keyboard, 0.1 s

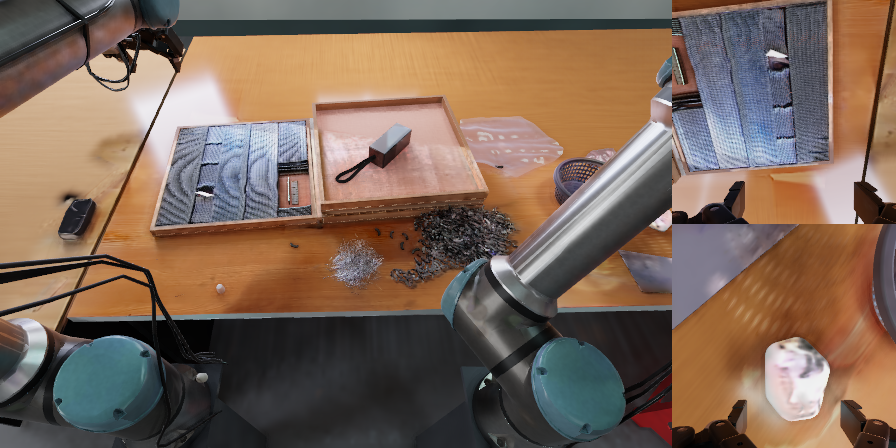R 815 676 564, 0 100 0, -61 0 80, 77. L -372 407 704, 1 94 34, -100 1 1, 87. Camera 728, -1 80 60, 100 1 0

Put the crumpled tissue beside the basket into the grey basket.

R> a4 f2 s1
